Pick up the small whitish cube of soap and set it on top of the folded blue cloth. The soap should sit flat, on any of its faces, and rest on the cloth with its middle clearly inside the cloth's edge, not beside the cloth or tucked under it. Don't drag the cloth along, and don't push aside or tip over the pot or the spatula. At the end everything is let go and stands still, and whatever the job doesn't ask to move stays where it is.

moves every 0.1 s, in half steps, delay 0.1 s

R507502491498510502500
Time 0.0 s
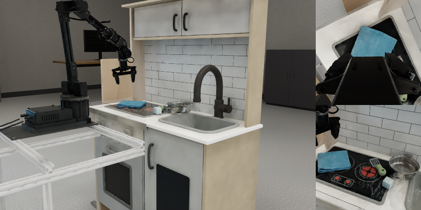C510 R470534567507594535402513486056

R512508479493518505500
R521510470493524505500
R526510465491526505500
R527512457489528507500
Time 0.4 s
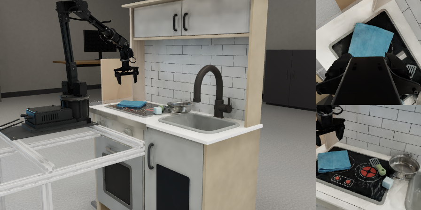C510 R473534564509594533401510500056

R531512455491528507500
R534514449491530509500
R534516446489532511500
R535514444487534511500
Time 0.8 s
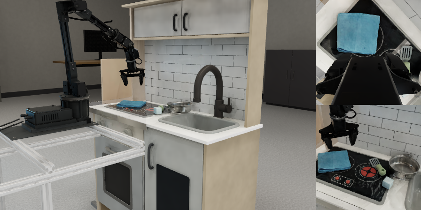C510 R480535555513595528402507521056

R537514444489534511500
R536514446489534511500
R536516446489536511500
R536516446489536511500
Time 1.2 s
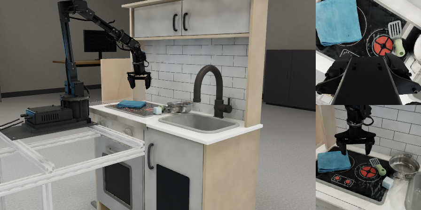C510 R486537546513597520409504542056

R538514448489536511500
R538514450491536511500
R534516451491534511500
R529518457491534511500
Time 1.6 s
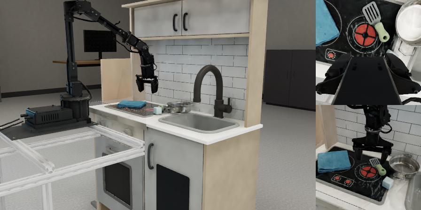C510 R493540535512599511425501566056

R524516464491530511500
R513512475493518509500
R508512481493516507500
R508514481493518507500
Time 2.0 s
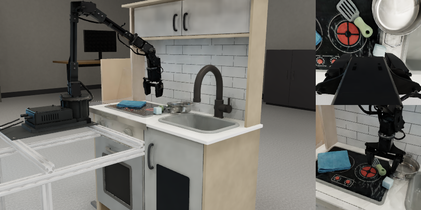C510 R497543529509599505439501579056

R510512481493516507500
R506512483493516507500
R506512487495516507500
R503512488495516507500
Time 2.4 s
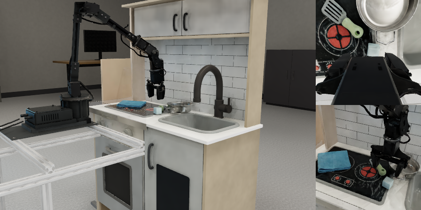C510 R499545526507600502450502587056

R501508490495510507500
R501508490493512507500
R501512490493520507500
R499508494495512506500
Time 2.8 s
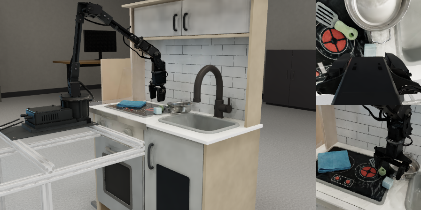C510 R499546525505600500459502591056

R496504496497502506500
R496502496
R498502496
R496502496
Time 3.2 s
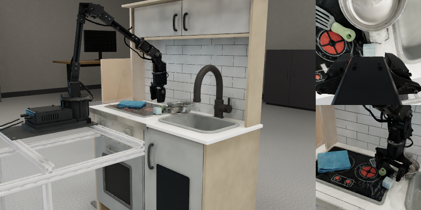C510 R499547525503600499464503593056

R496502496
R496502498
R496500496
R496502496
R496502496
R496500498
R496500496
R494502495
R496502498
R494514495
R493528495
R494522495
R496522496
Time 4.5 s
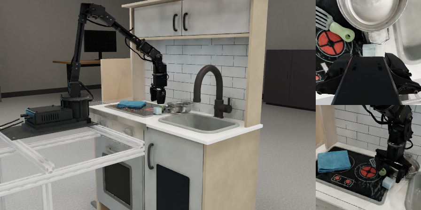C510 R499548525502600498465503593056

R494524495
R493526495
R494522495
R494518495
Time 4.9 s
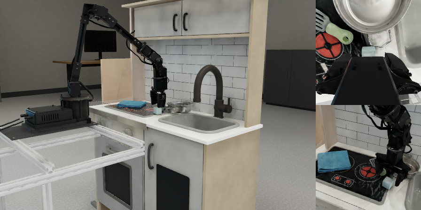C510 R500551525502600498465503594056

R494518495
R492520497
R494520497
R494514495498496502460
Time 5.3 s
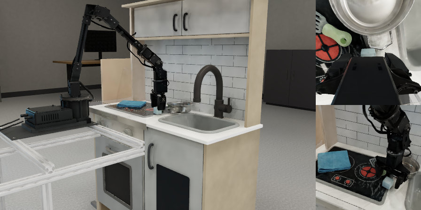C510 R500554524502600498465503594056

R494510495498496504460
R492506497498496504460
R492504497498498504475
R494504497498498504476
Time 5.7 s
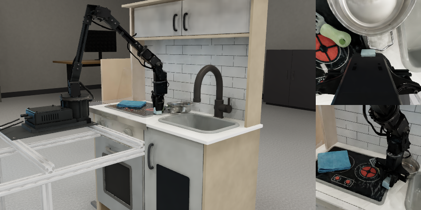C510 R500555524502600498465503594024

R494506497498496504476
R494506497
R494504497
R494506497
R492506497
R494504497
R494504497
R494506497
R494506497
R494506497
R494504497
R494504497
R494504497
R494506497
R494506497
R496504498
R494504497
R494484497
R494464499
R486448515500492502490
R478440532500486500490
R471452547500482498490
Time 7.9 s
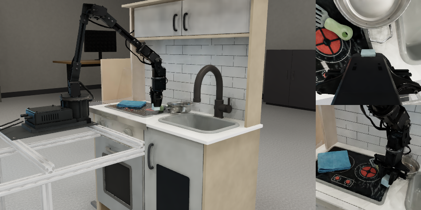C510 R498550524500600497464503593021

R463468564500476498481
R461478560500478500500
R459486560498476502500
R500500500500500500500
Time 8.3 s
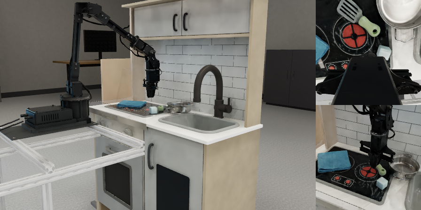C510 R492544535502600498452503588000

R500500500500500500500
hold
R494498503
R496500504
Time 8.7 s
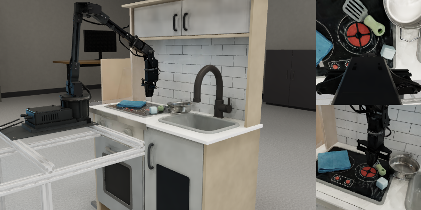C510 R492544536502600498452503588000

R496498504
R496498504
R501498488500498502540
R507496475500500502540
R512498465498510500540
R515500459498522500526
